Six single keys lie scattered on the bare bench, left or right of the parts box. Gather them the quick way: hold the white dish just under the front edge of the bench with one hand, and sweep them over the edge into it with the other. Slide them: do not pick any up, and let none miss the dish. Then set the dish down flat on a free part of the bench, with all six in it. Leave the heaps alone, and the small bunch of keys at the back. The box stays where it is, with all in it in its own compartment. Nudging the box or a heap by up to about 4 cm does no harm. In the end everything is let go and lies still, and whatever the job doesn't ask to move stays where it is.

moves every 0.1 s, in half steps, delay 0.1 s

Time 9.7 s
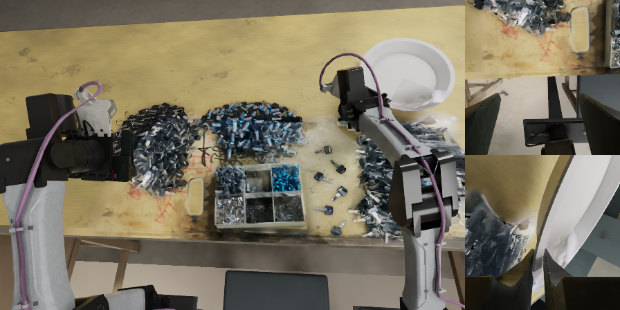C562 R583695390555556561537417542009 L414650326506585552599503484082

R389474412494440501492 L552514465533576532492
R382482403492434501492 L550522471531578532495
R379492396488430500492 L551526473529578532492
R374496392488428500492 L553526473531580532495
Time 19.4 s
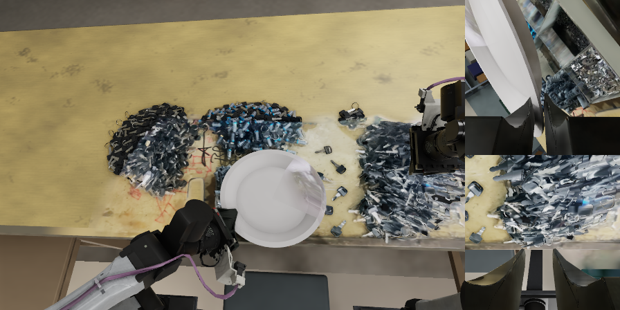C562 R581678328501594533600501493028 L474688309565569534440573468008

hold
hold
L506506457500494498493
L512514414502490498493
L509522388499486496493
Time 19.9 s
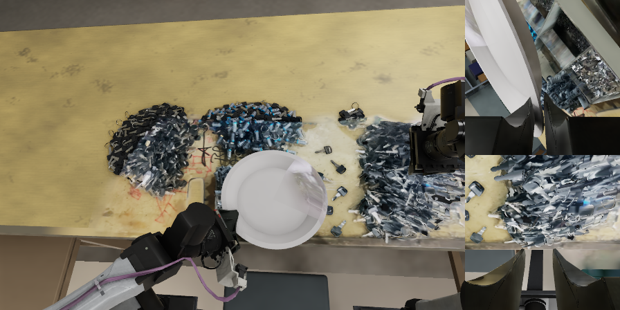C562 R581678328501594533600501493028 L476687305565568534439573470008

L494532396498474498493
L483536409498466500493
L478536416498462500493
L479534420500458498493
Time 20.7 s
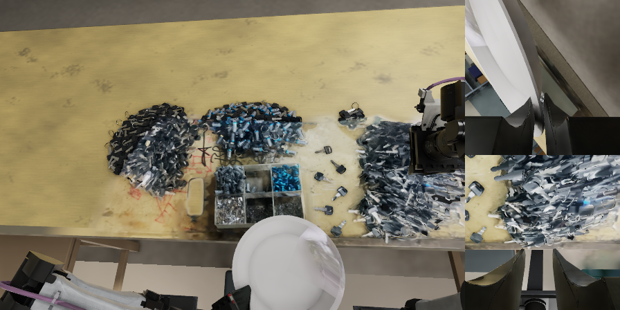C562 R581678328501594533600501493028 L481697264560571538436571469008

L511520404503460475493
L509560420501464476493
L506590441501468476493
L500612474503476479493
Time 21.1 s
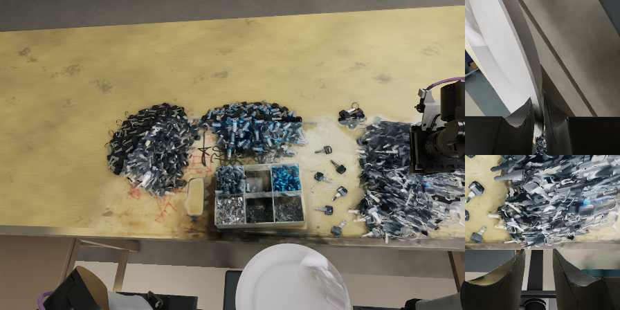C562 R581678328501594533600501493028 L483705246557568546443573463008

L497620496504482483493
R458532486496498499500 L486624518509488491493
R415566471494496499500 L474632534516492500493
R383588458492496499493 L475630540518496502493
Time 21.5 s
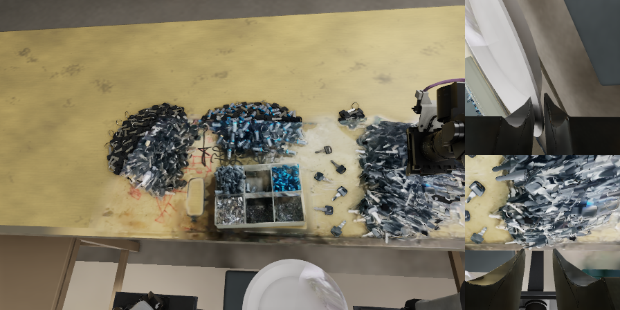C562 R577681328500595532600502495028 L486727240559566546452575454008

R378582452496502499493 L477624541518498502493
R385576453500506498493 L491578570519500503493
R387576453500508498500 L505536598521504505493
R393580456498510498495 L523500624523508507493
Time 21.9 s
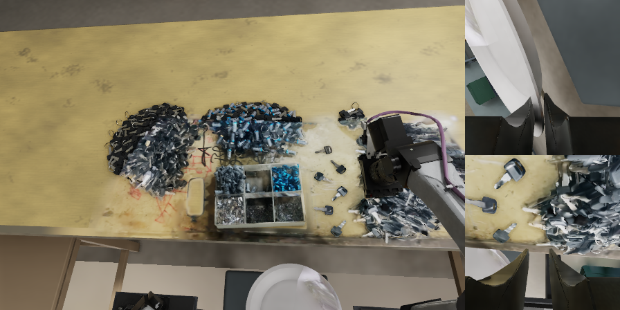C562 R555698320497596526600502503020 L488747242562565544456575451008

R398584462498510498500 L525494634528512514493
R434598473497512496500 L523498636529520522493
R466612476495512495500 L526502632528526526493
R496588484495512493500 L534506616526532527493
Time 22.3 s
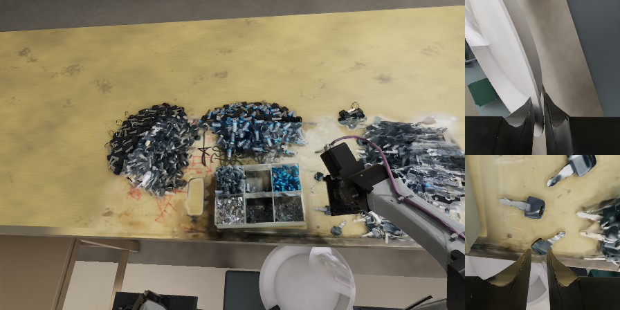C562 R538712315496596526600504504016 L499745260567560545462579452008

R504560487497510494500 L540510601522538527493
R505540495501506496500 L551512580518546526493
R506534497501504496500 L570508565513552520493
R507526493499502494500 L555506531508542515493
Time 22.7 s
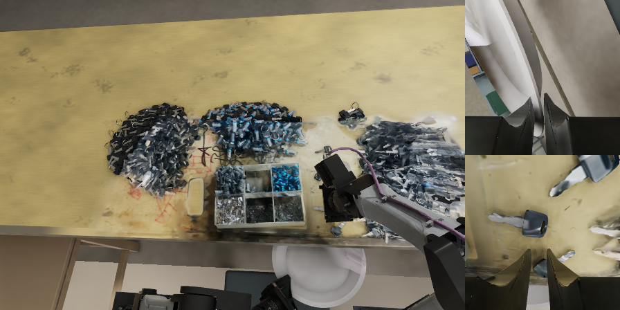C562 R538722314497597525600503500016 L508744279568561541451579463008

R507518493499502494500 L527508504506532511493
R507516493499502494500 L501514490503520510493
R507516493499502494500 L492514489501512510493
R507516493499502494500 L489514495503506508493
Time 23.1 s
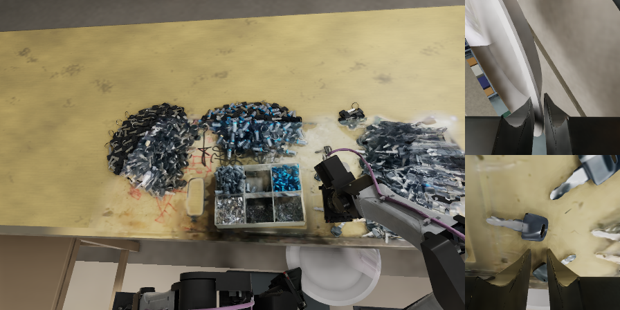C562 R538723314497597525600503500016 L514743281571562533445579471008

R507516493499502494500 L488512498503504508493
R507516493499502494500 L486512500501502506493
R507516493499502494500 L488508500
R507516493499502494500 L488508500
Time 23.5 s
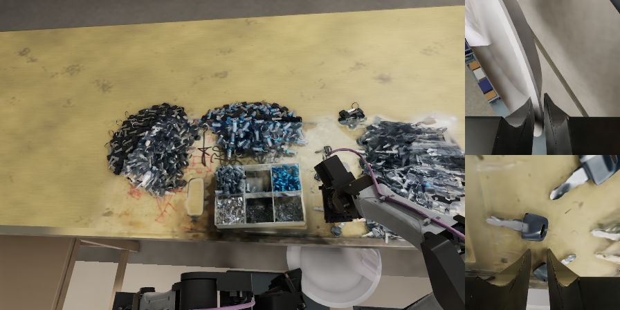C562 R538723314497597525600503500016 L514744281571562532443578473008

R507516493499502494500 L490506499
R507516493499502494500 L494504501
R507516493499502494500 L496502501
R507516493499502494500
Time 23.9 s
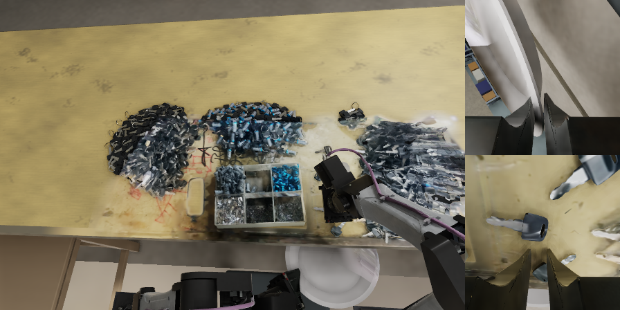C562 R538723314497597525600503500016 L513745281571563531442577473008

R507516493499502494500
R507516493499502494500
R507516493499502494500
R510508486499504494500
R511502478499506494500
R513504462499506494500
R513504446499504494500
R514504423
R512504410
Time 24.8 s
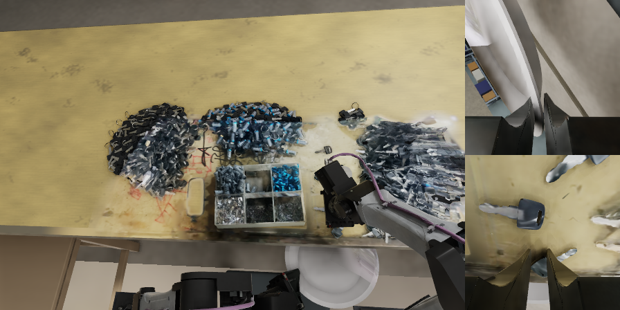C562 R538723310498597524600502499016 L513745281571564531442577473008

R513504403
R513504403
R513482432502506498500
R509460460504508497500
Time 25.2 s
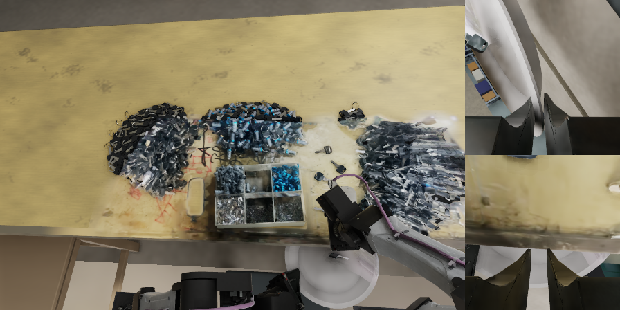C562 R540723294499597523600501500016 L513745281570564531442577473008

R497442521510506501500
R490438556510504501500
R478442616512502502500
R480456648508500501500
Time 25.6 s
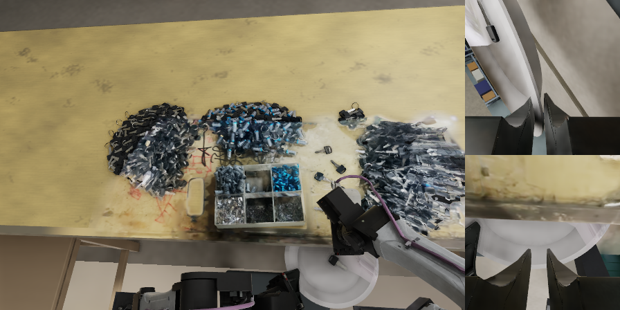C562 R539716295499598522600501498016 L513745281570564531442577473008

R482486662
R482508662504494499500
R485528629502492500500
R488538601504492499500
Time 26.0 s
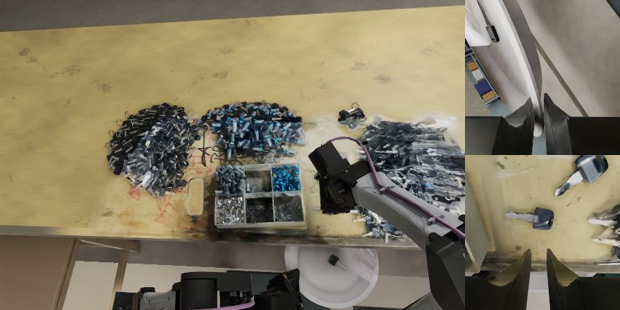C562 R535715320500597523600501496016 L513745281570564531442577473008

R494528555504494499500
R498518531504496499500
R502516516
R502522514
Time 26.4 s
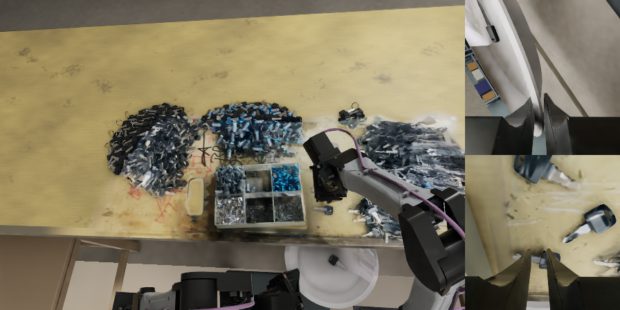C562 R534721328500597523600500499016 L513745281570564531442577473008

R505520495
R511516476
R516512441
R515504417
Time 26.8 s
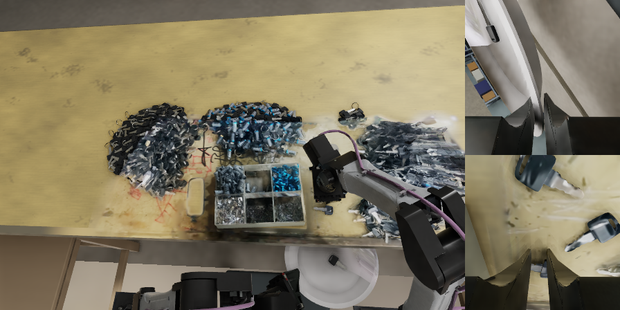C562 R534723328499597525600501499016 L513745281570564531442577473008

R519504390
R513504387
R513504391
R514504393
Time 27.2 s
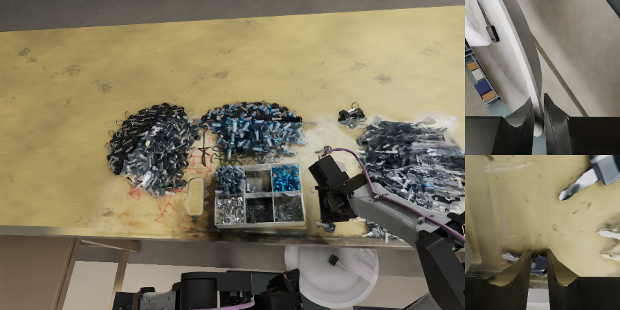C562 R536723312499597524600501501016 L513745281570564531442577473008

R514504395
R516504395
R514482425502506498500
R511458460504506497500
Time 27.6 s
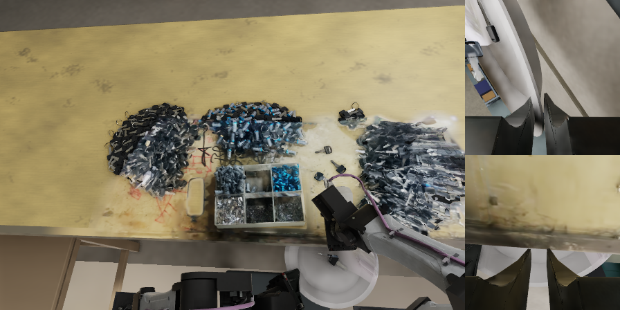C562 R538723294499598522600501502016 L513745281570564531442577473008

R506446517512510500500
R505444552516512502500
R513444607524518501500
R530446643526526498500
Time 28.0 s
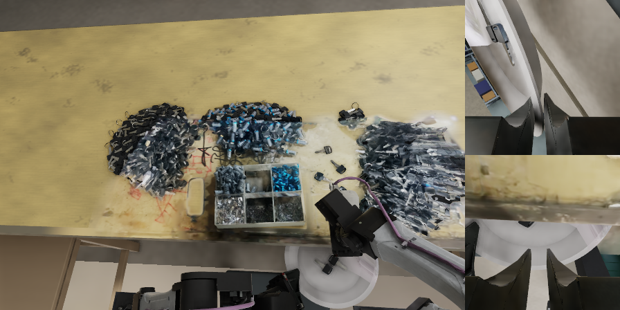C562 R539717294500597522600501498016 L513745281570564531442577473008

R546464675527530492500
R553480691529530490500
R553500682527528488500
R552514671525526489500
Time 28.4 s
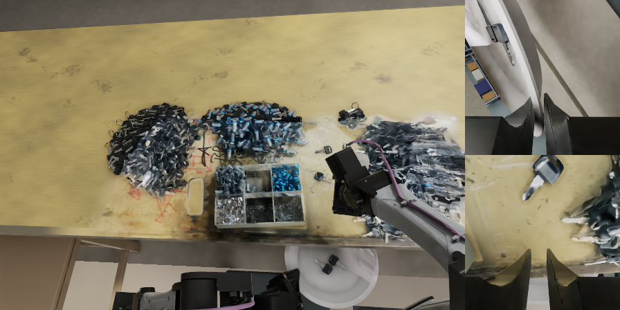C562 R544713322505594534598503480016 L513745281570564531442577473008

R544524627519520489500
R535526594515516490500
R525518553511510490500
R517512532509506493500
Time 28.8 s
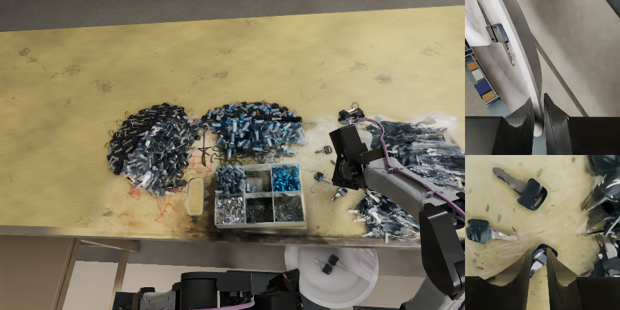C562 R548719341511591541595502470016 L513745281570564531442577473008

R515514518507504495500
R514524512505504495500
R513526492501504494500
R512522472497504492500
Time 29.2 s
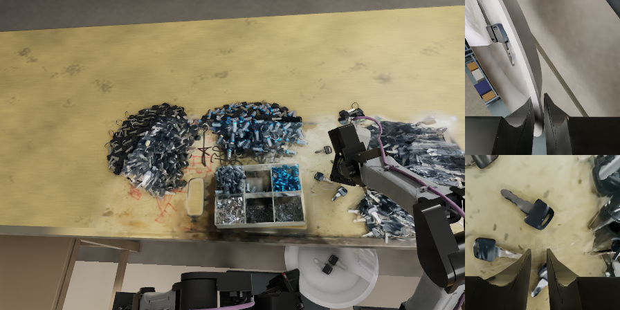C562 R548721344511589544595504469016 L513745281570564531442577473008

R501512445499504494500
R489508421499504494500
R479508394497504494500
R473508393
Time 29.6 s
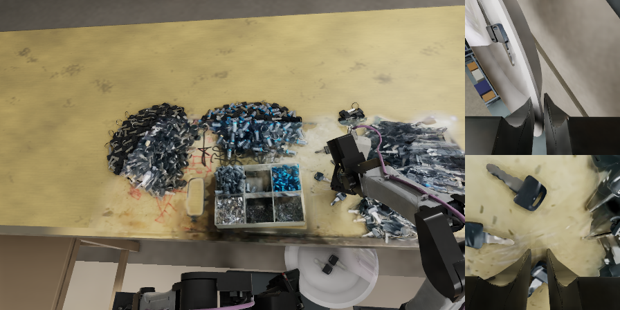C562 R547722337512589545595502469016 L513745281570564531442577473008

R475508392498506498500
R475508394500506498500
R475508392500506498500
R477508394500508498500
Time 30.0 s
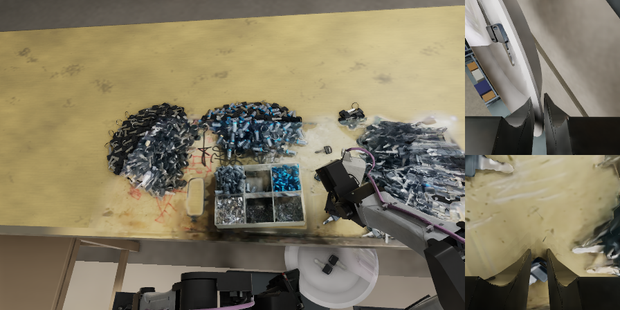C562 R541722321512588545596502471016 L513745281570564531442577473008

R480506396500510498500
R480506398500510498500
R478506400502510500500
R478506402502510500500
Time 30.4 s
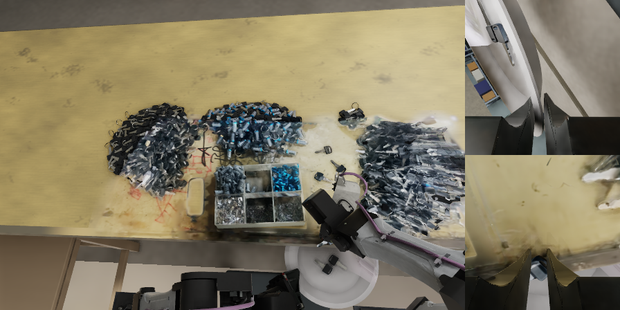C562 R536723304512589544596500472016 L513745281570564531442577473008

R488486431502512502500
R499464460504512501500
R498458498511512507500
R490466514515508506500
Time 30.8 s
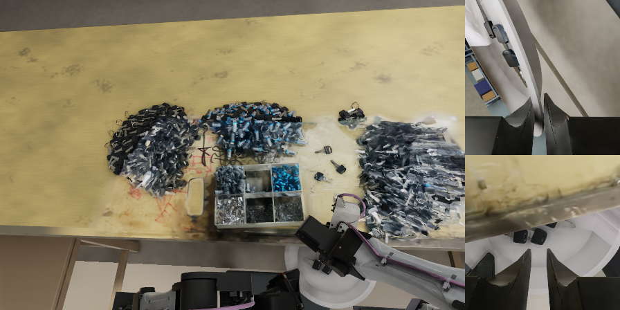C562 R535722291516591539595496471016 L513745281570564531442577473008

R488476518513506504500
R490480516512504502500
R492480517512504502500
R492482517512502502500
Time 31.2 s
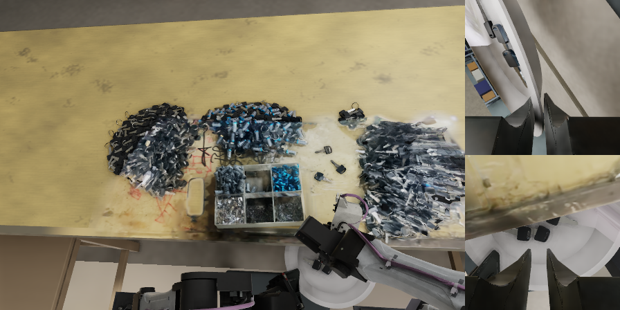C562 R534720291515590540595498468016 L513745281570564531442577473008

R496484515510502503500
R497488508506500501500
R497492506
R498496502
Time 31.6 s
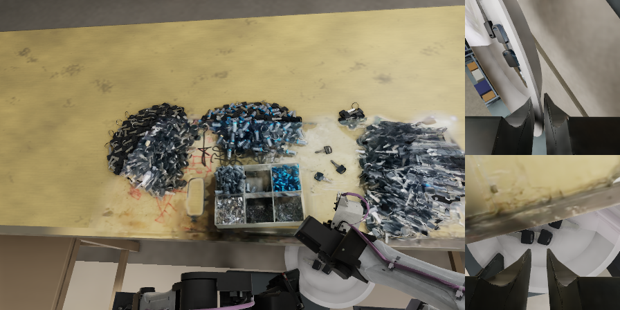C562 R534718293515589544595500468016 L513745281570564531442577473008

hold
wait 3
R500490516
R499480535500496500500
R499470579500488502500
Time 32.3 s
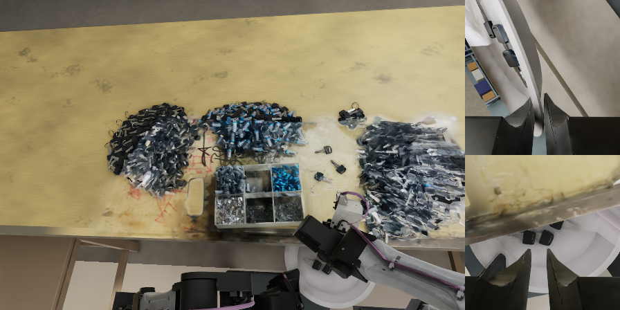C562 R533717294515588545595500468016 L513745281570564531442577473008

R503470611496482499500
R504482647493474495500
R503494665491466493500
R502512675489460493500
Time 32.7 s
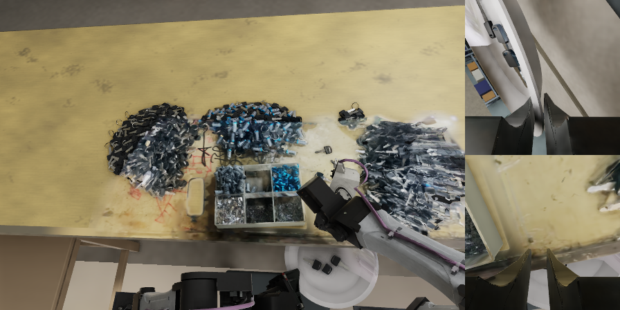C562 R533710315512587548595503470016 L513745281570564531442577473008

R502524675489456495500
R500538660490458497500
R499548641492462497500
R498552601492468499500
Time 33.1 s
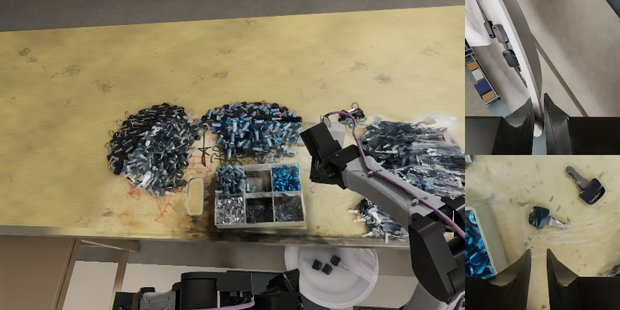C562 R533711345507587548599501484016 L513745281570564531442577473008

R500554573492474501500
R501550534492482501500
R502546516494488501500
R503550504494492501500
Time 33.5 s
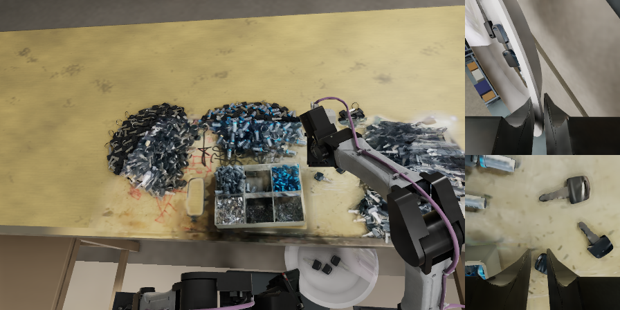C562 R532716357503588548600500494016 L513745281570564531442577473008

R504558499494494501500
R507558481490496501500
R511556460488496500500
R512550428486496500500
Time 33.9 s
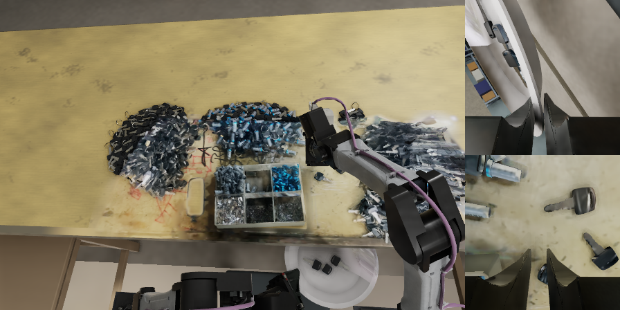C562 R531718358502587550600501495016 L513745281570564531442577473008

R509534406490496501500
R503512393494496503500
R498510385
R501512387
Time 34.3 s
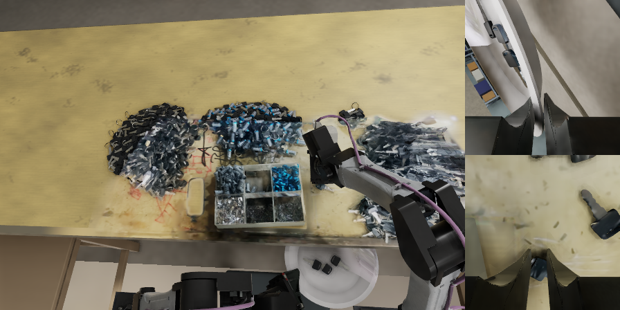C562 R533722344502588547600499497016 L513745281570564531442577473008

R503510391
R505512390
R505510392
R507512392
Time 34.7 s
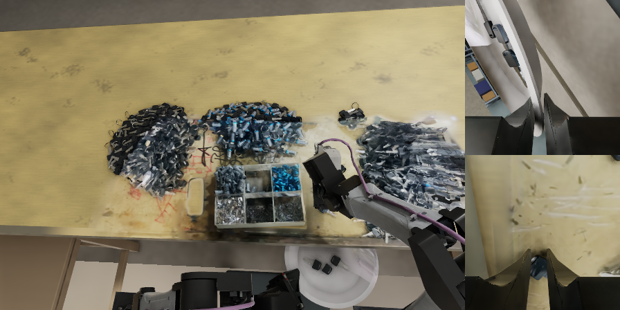C562 R533722326501589546600500499016 L513745281570564531442577473008

R508510394500506502500
R508510396500506502500
R510512394498506502500
R511514391498508500500
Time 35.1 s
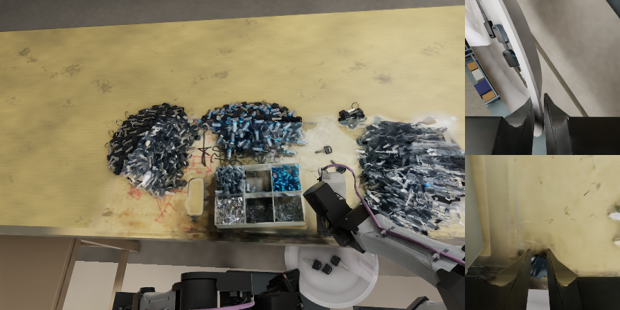C562 R533722309500588547600501500016 L513745281570564531442577473008

R513514391498508500500
R512494424498508500500
R512472458498510500500
R512468500500510500500
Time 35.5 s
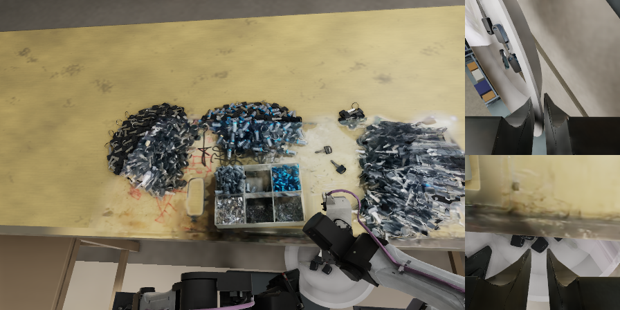C562 R534720294500589546600500500016 L513745281570564531442577473008

R506468527502508502500
R512468569503510504500
R527472595500510500500
R537480624496508499500
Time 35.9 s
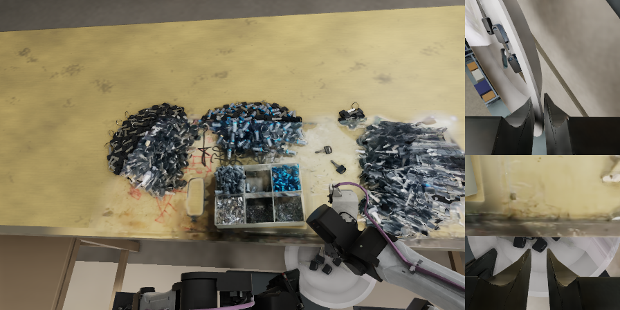C562 R535714300502588548600501492016 L513745281570564531442577473008

R539488640494504497500
R540498660494502499500
R542506670494502501500
R541520668494502501500
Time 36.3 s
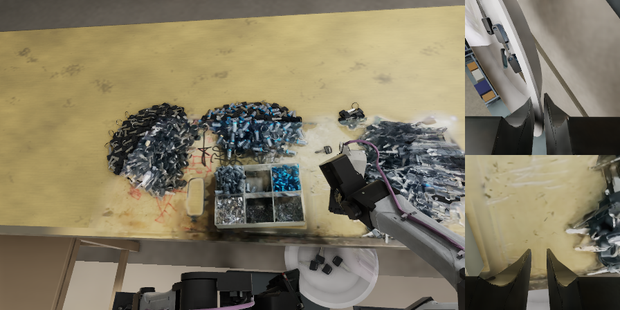C562 R542710325508587548598501482016 L513745281570564531442577473008

R540530660494502501500
R535540638494500503500
R535546620492502503500
R526548583492500503500
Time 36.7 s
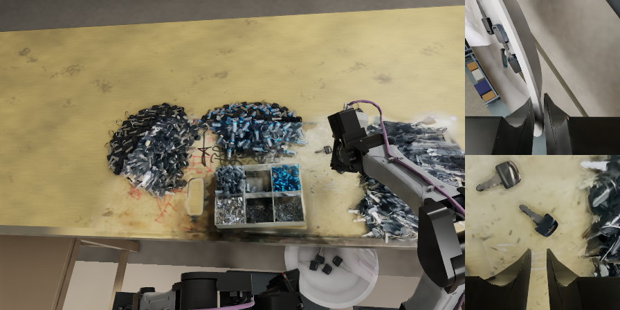C562 R548712353511587548597501476016 L513745281570564531442577473008

R518548558492498503500
R511546525492496503500
R507546509492496503500
R506552499494498503500
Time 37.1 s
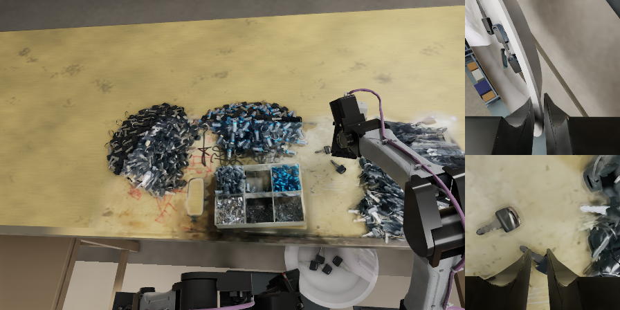C562 R550716362512588547597500475016 L513745281570564531442577473008

R506560497494498503500
R507560479490498501500
R506562459486498500500
R496554428486498500500
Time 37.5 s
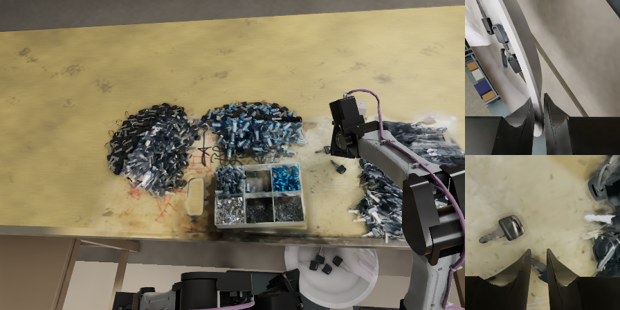C562 R550718363511587549597501475016 L513745281570564531442577473008

R489540407490498501500
R479518394494498503500
R474516386494498503500
R475516392
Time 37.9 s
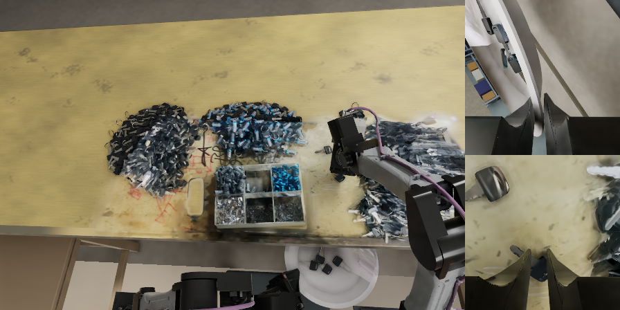C562 R549722350511588546597500477016 L513745281570564531442577473008

R479516392
R481516392
R481516392496504501500
R481516392496506501500
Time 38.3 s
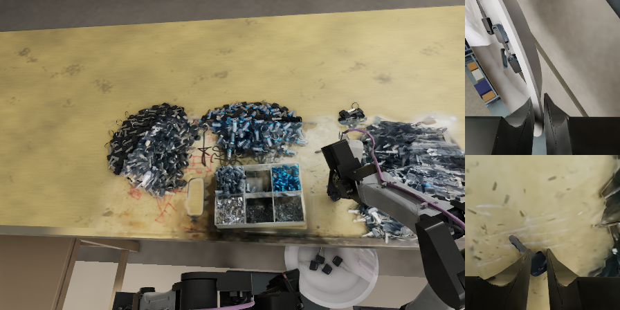C562 R544722334510588546598500478016 L513745281570564531442577473008

R481516394496506501500
R483516393496506501500
R487516393496506501500
R487516391496508501500
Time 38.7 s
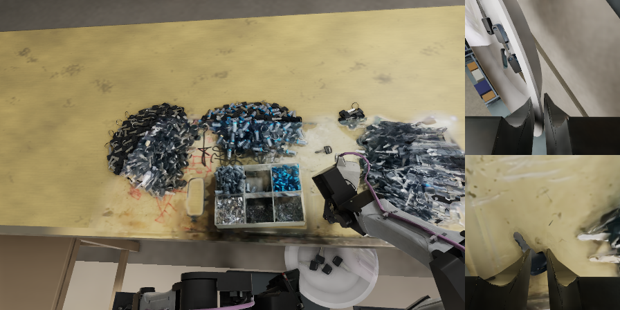C562 R539722317509588546598500479016 L513745281570564531442577473008

R489516392498508500500
R488514395498510500500
R490516396498510500500
R496494430500512502500
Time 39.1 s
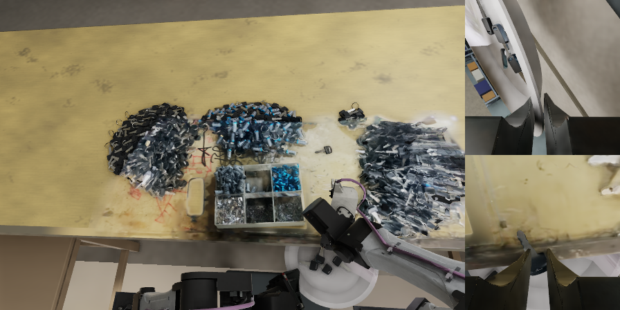C562 R535722300509589546598500481016 L513745281570564531442577473008

R504472459500512502500
R508476487502512502500
R500488500503508504500
R497498505
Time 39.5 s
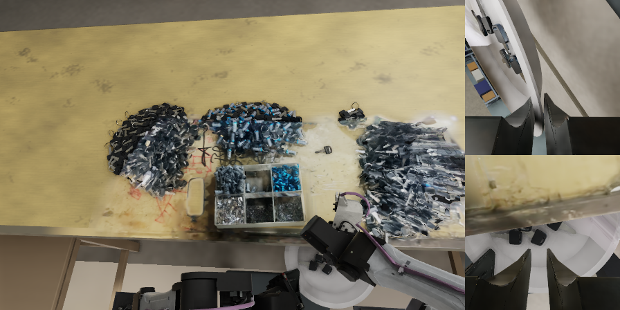C562 R535718292511589545597499477016 L513745281570564531442577473008

hold
hold
R500492514
R502484528500500500500
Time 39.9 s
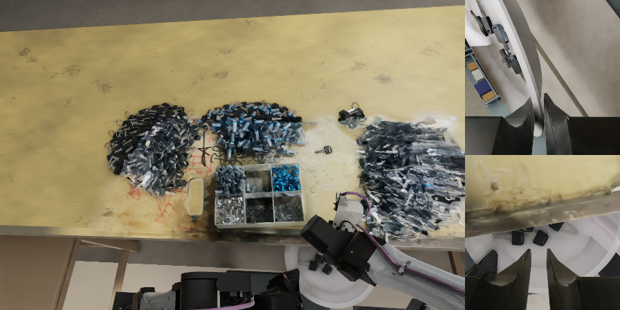C562 R535718293511589545597500476016 L513745281570564531442577473008

R504478562500496500500
R512478587499492496500
R515484621497486494500
R515486641495480495500
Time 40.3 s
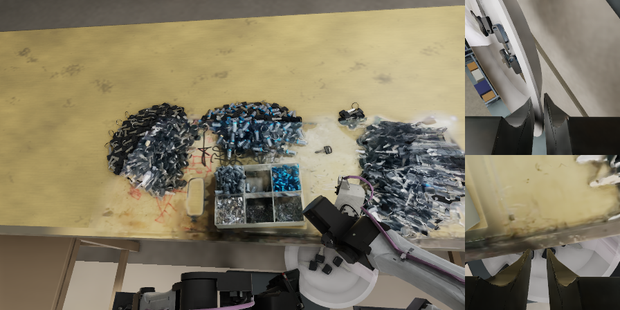C562 R535713304511587548596503473016 L513745281570564531442577473008

R518494663493476495500
R518500673493472495500
R517512679493470495500
R515520682495470497500
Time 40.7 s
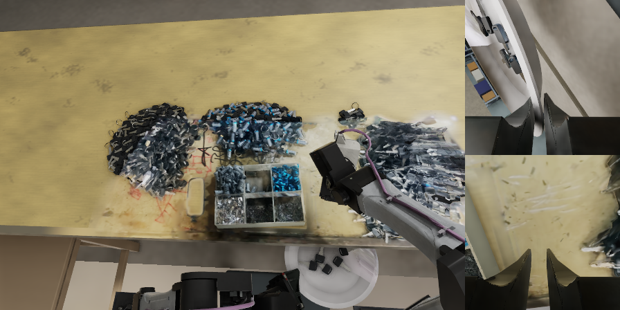C562 R538709334510586550597502477016 L513745281570564531442577473008

R514530674496470499500
R514536664496472499500
R513544638494476499500
R512550617494478499500
